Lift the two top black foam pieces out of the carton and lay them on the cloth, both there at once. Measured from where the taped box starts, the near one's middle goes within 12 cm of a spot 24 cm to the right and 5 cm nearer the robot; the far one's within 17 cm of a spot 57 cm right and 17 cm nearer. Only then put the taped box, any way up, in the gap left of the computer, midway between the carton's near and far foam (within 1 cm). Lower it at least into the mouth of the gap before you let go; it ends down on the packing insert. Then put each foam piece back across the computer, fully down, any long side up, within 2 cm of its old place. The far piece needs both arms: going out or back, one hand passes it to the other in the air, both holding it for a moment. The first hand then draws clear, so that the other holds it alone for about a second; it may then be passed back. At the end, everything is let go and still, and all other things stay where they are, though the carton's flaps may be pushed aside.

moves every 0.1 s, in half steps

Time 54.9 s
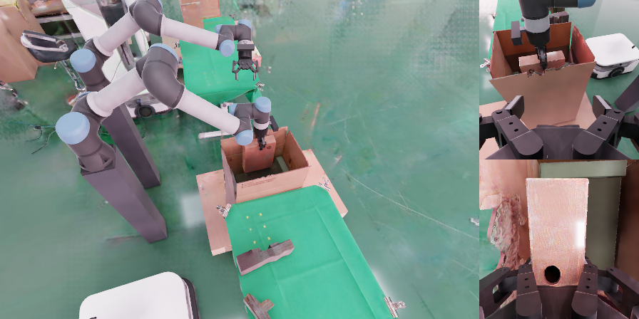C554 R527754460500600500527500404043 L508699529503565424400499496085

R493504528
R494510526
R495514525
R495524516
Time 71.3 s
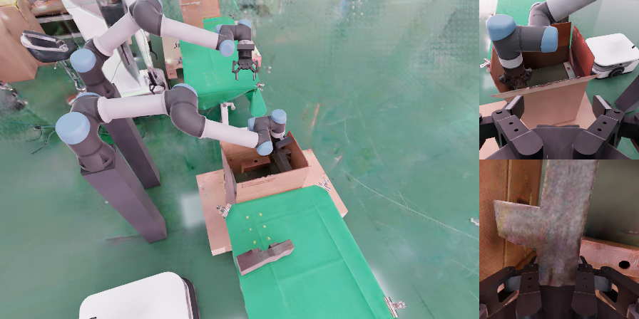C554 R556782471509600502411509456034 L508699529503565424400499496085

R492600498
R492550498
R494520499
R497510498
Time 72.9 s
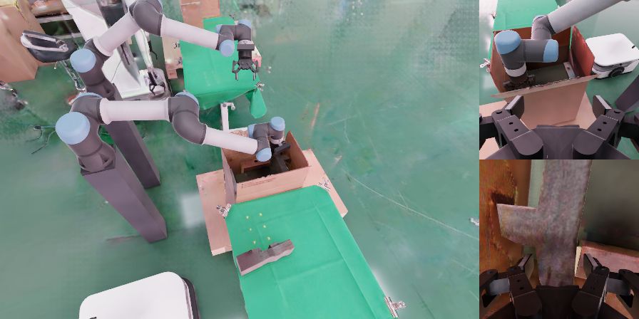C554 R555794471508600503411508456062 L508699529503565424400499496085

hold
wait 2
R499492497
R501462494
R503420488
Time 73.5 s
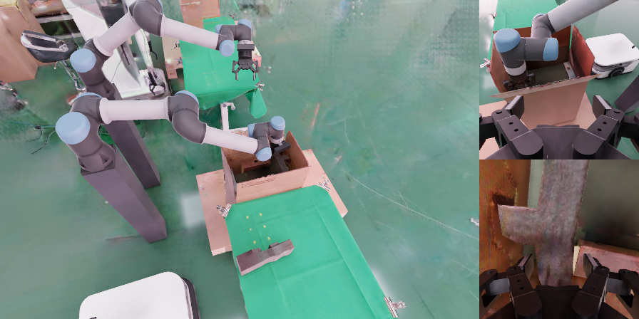C554 R555791471507600503411508456062 L508699529503565424400499496085

R501376482
R493346477
R478326473
R462322473
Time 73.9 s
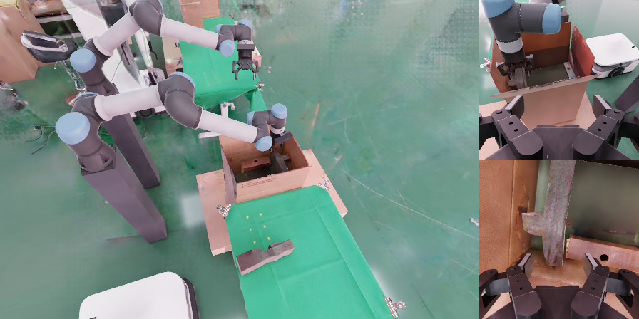C554 R553769467507600503411507456062 L508699529503565424400499496085

R449324472
R440340472
R438364475
R447394480
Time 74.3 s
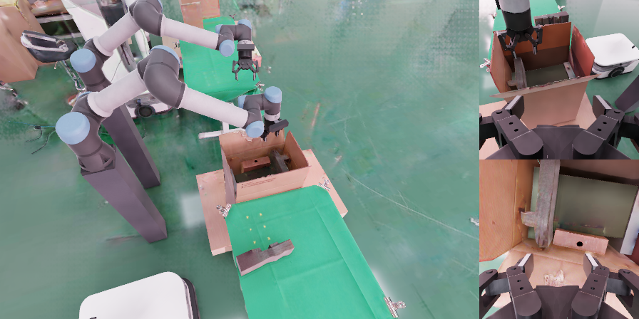C554 R541738462507600503411507456062 L508699529503565424400499496085

R465430489
R485466494
R498486499
R500494500
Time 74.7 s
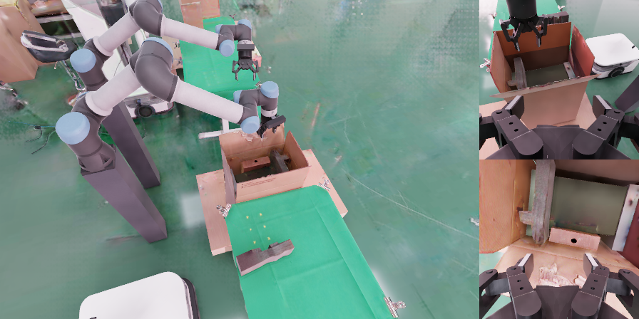C554 R537733461507600503411508456062 L508699529503565424400499496085

R500494500
R500494500
R503494499
R500496500
hold
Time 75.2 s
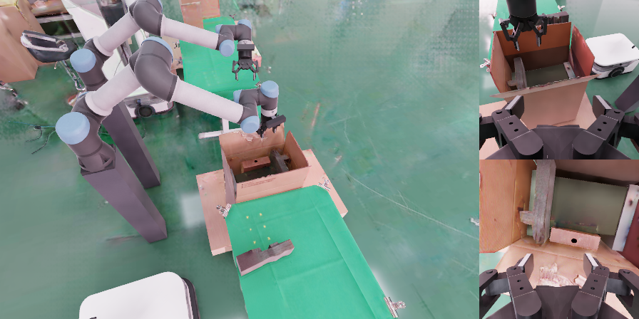C554 R537732461507600503411508456062 L508699529503565424400499496085

hold
hold
hold
R504500489500504500500
R514502453500516500500
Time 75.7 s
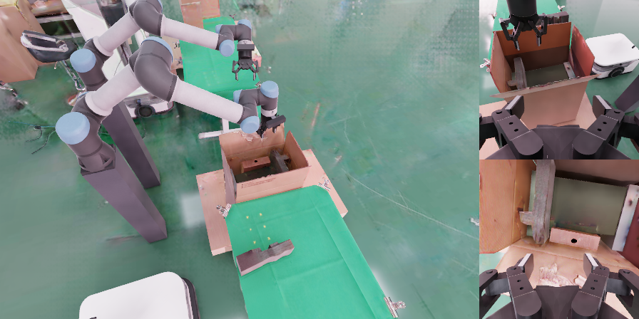C554 R538732459508600503410508457062 L508699529503565424400499496085

R527508402501534503500
R535516349501554503500
R535522305501568505500
R530524267501580505500
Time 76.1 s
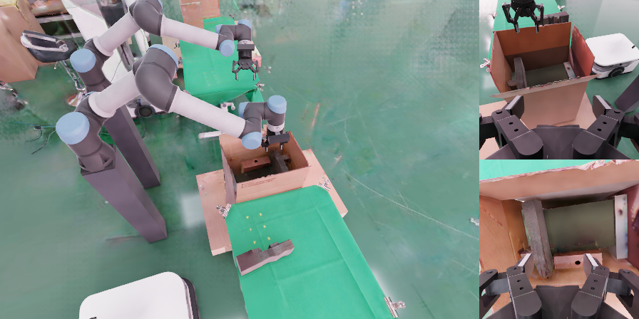C554 R544733431507600501401507490062 L508699529503565424400499496085

R521528239503588506500
R506530221501594505500
R487532214503596506500
R467532216503596506500
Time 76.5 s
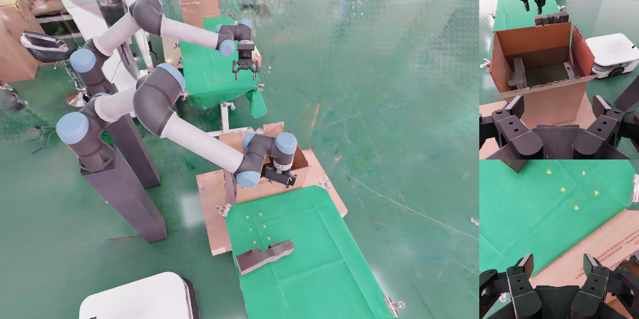C554 R545737381504600500412503547062 L508699529503565424400499496085

R451532228503594506500
R440530250501588505500
R437528280501576505500
R438524318501564503500
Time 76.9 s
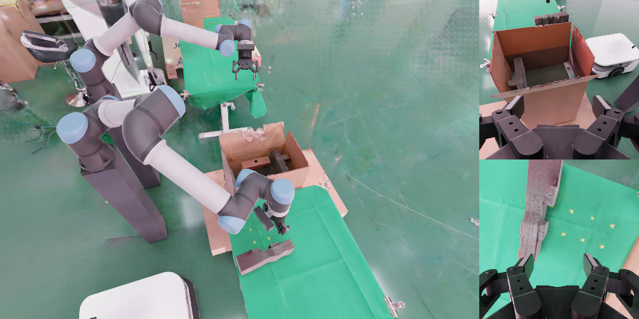C554 R535741336501600500448501586062 L508699529503565424400499496085

R445522364501548503500
R462516418501530503500
R481514466501514503500
R493510491
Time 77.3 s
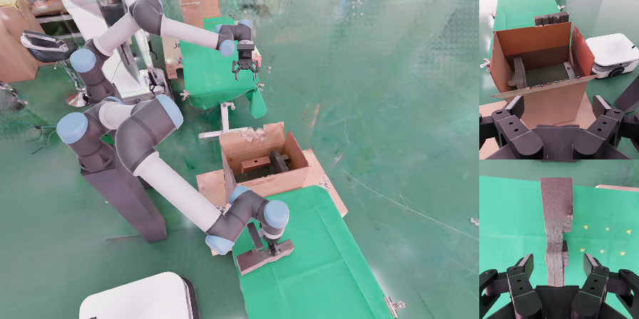C554 R529742322500600500465500594062 L508699529503565424400499496085

R497510501
R497510501
R497510501
R497510501
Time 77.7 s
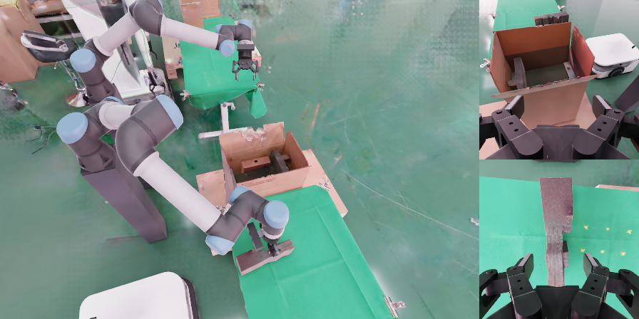C554 R529742322500600500465500594062 L508699529503565424400499496085

R497506501
R500504500
hold
hold
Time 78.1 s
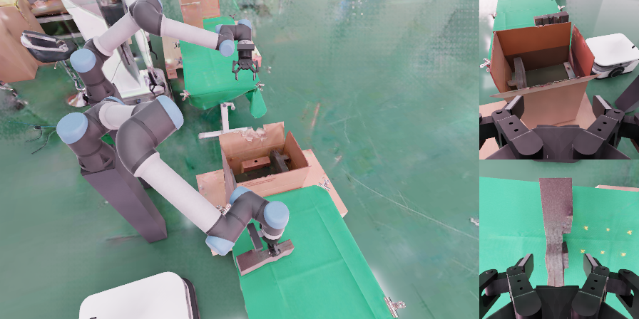C554 R529743322500600500465500594062 L508699529503565424400499496085

hold
hold
R507550495
R519646488
R521688487
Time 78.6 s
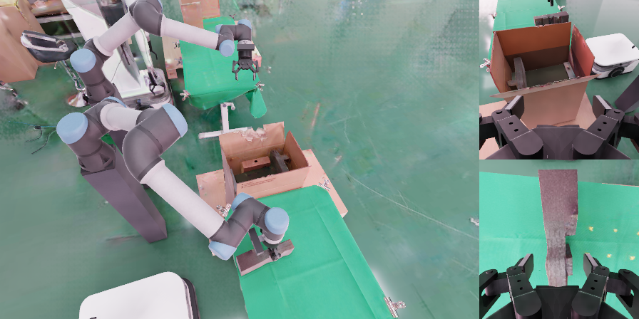C554 R530758320500600500465500594062 L508699529503565424400499496085

R512624491
R504538498
hold
R503496499
R503496499
R501496498
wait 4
R503526499
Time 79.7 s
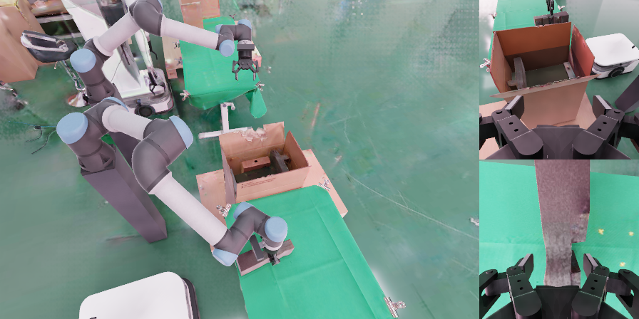C554 R531768320500600500465500594062 L508699529503565424400499496085

R503580499
R500604500
R496572502
R496526502
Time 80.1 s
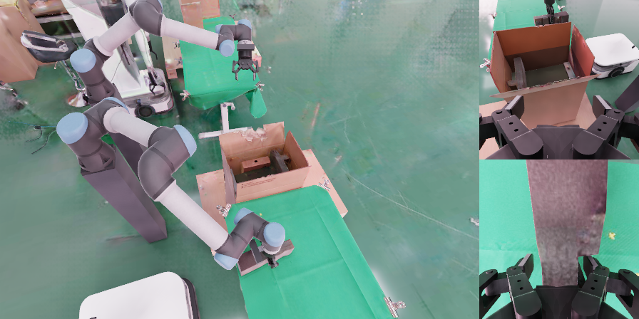C554 R532781320500600500465500594062 L508699529503565424400499496085

R499506502
R499504502
R499506502
R496506502
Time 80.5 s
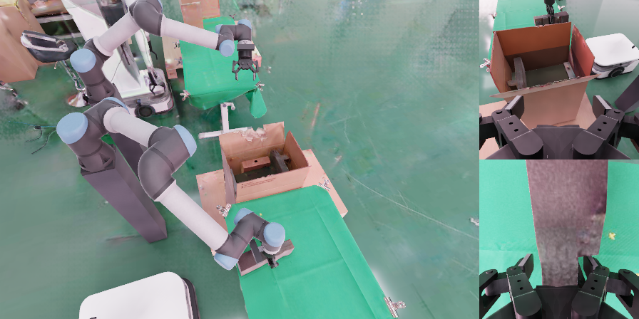C554 R532781320500600500465500594062 L508699529503565424400499496085

R499504502
hold
hold
hold
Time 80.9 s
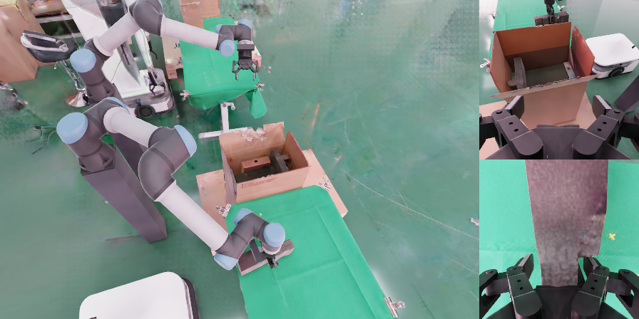C554 R532782320500600500465500594062 L508699529503565424400499496085

hold
R499500502500500500460
R499500502500500500460
R500500500500500500460
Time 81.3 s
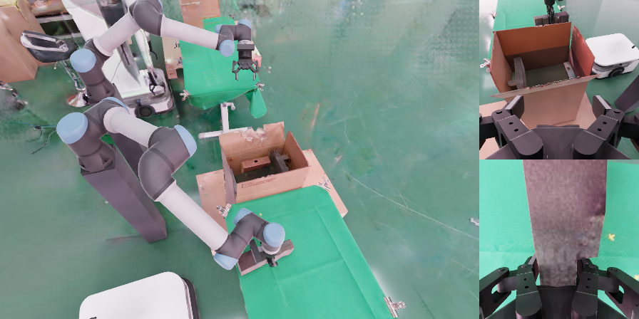C554 R531782320500600500465500594045 L508699529503565424400499496085

R501496498500500500460
R501498498500500500466
R500500500500500500466
R502470504500500500466
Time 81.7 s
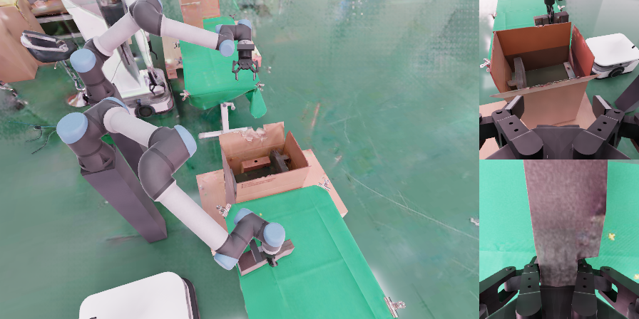C554 R531782320500600500465500594034 L508699529503565424400499496085

R506398517
R505306540
R494238561
R476224576
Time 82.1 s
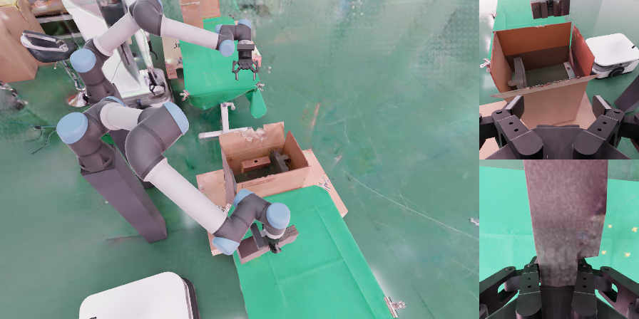C554 R531747328499600500465500594034 L508699529503565424400499496085

R465258575
R469338554
R485424526
R496480507
